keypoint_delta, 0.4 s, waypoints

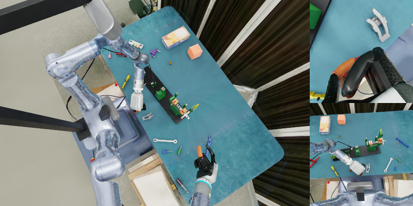R 207 689 -33, 13 -14 98, 68 74 1, 67, tips -43 82 127, -59 138 143, -43 77 79, -57 76 66, -73 78 56. L -95 987 214, -1 100 1, -33 1 -94, 24, tips 13 94 119, 35 121 141, 30 83 80, 44 81 69, 59 84 56. Camera 1051, 0 97 24, 100 0 0

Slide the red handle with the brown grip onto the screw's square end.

R500500500497497500503503500t500501499i500500500 L546421510483498528451497485
